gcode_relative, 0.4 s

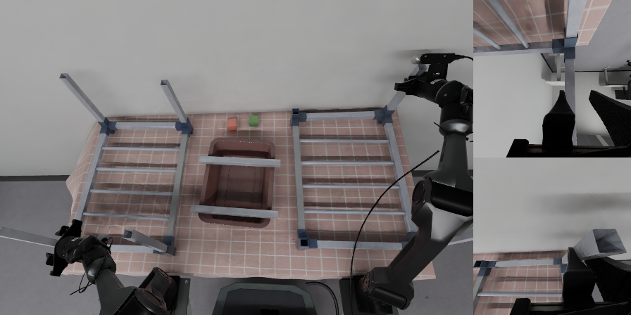R 565 -459 236, 75 -3 -66, -4 -100 0, 20. L 111 583 171, 16 85 -51, -98 18 0, 49. Camera 5 -2 941, 42 9 -90, 0 -100 -9

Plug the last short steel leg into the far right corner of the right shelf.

T1 G91 G1 X0.1 Y-0.5 Z-0.8 A0.0 B0.0 C0.0 S0.2
T2 G91 G1 X0.0 Y0.0 Z0.0 A0.0 B0.0 C0.0 S50.2
